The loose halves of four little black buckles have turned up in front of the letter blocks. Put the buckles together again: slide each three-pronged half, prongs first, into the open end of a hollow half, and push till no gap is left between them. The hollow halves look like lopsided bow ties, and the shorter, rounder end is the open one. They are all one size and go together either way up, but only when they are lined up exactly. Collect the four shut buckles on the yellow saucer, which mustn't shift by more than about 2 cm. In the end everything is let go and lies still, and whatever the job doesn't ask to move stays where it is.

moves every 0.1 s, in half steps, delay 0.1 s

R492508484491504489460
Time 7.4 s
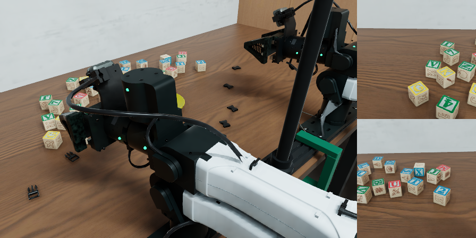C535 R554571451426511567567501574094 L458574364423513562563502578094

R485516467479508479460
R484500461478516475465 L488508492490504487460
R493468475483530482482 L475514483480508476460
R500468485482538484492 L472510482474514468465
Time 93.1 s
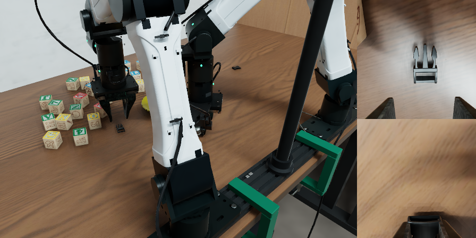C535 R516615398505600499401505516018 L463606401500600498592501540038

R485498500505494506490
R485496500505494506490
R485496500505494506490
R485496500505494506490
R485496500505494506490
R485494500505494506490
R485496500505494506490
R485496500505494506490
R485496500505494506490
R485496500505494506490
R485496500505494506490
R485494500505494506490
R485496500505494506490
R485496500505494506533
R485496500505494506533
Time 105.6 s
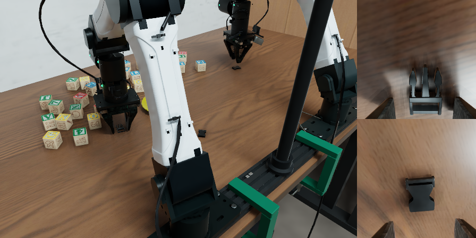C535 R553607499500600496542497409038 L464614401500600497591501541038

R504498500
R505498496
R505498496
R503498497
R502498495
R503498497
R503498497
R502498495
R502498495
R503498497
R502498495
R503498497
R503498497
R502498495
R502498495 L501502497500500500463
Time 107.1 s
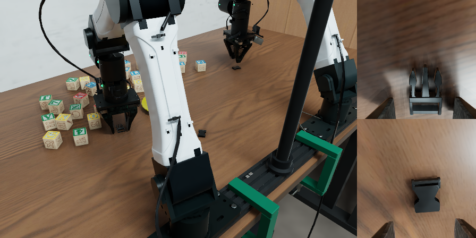C535 R553607499499600497542498409038 L464614401500600497591501541038

R503498497 L501502497500500500463
R503498497 L500502496498500501484
R502498495 L500502496498500501484
R503498497 L500502496498500501484
R503498497 L499502494
R502498495 L499502494
R502498495 L500502496
R502498495 L500502496
R503498497 L500502496
R503498497 L500502496
R503498497 L500502496
R503498497 L500502496
R502498495 L502472495498502501490
R502498495 L504442494498506501490
R503498497 L503418497501508502490
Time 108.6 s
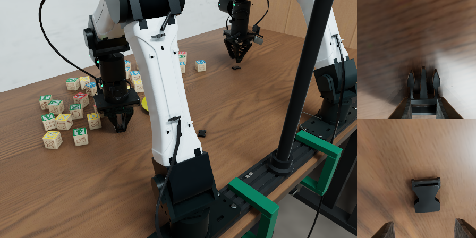C535 R553607499499600497542498409038 L465614400502600496591500541018

R503498497 L516410510510516507490
R502498495 L532406522518524510490
R502498495 L548414518518528510490
R506506495 L563438504512530508490
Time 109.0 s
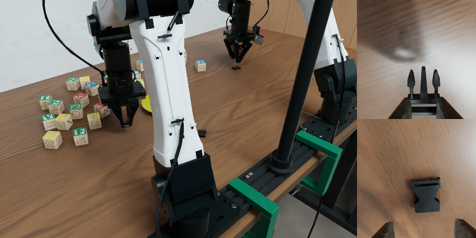C535 R553607499499600497542498409038 L470606398502600494593500536018

R511514495500498500500 L574458488506528504490
R514520491 L574468484503528503490
R513522490 L574470484506526504490
R508522490 L575470485508526503490
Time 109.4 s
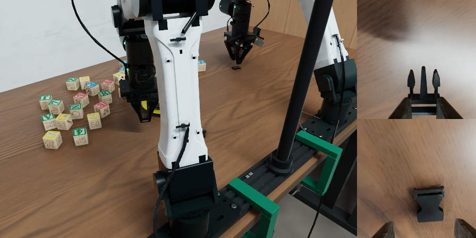C535 R554609500499600499541499409038 L483603395501600495598500522018

R506522489 L575472485508524503490
R508524488495496498500 L574476488508524503490
R508524488495496498500 L576478489508522503490
R508526488495496498500 L575480490508522503490
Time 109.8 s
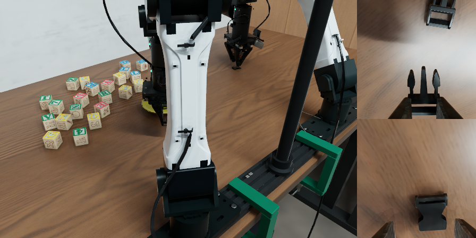C535 R554611500498600500541501409038 L496602391501600494600499507018

R507528486494496496500 L569484492511518504490
R506526484492496497500 L558488497511516504490
R507526486492496497500 L549488497510512502490
R506528484492496497500 L538488500510510502490
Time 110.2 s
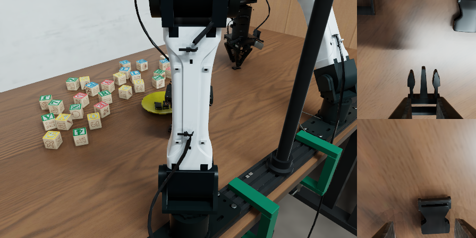C535 R554611501498600500541501409038 L508603388500600494600500495018

R508528483492496497500 L526484503510508502490
R508530483492496497500 L517490508510506502490
R508528483492496497500 L510494508510504502490
R508528483492496497500 L508496507510504502490
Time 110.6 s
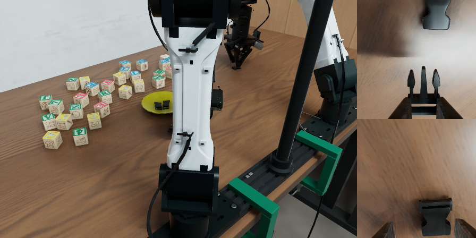C535 R554612501498600501541502409038 L513605387500600495600500491018

R508526483492496497500 L508498507507504501490
R508526483492496497500 L506498508507506501490
R508526483492496497500 L508500507507506501490
R508526483492496497500 L507500506505506502490
